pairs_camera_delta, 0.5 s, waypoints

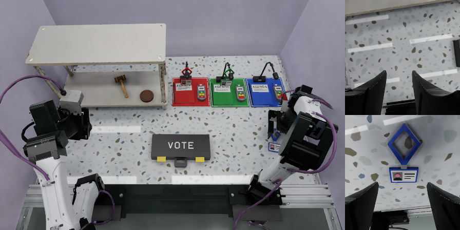R 452 96 985, 5 44 90, 98 17 -13, 75. L -310 39 815, 11 -31 95, 99 10 -8, 43. Camera 964, -2 -49 -87

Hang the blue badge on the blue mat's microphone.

R: position x=-5 y=+12 z=-9 rotation rx=-4.0 ry=-1.8 rz=+0.2 grip=+1 | L: position x=+0 y=+0 z=+0 grip=+1
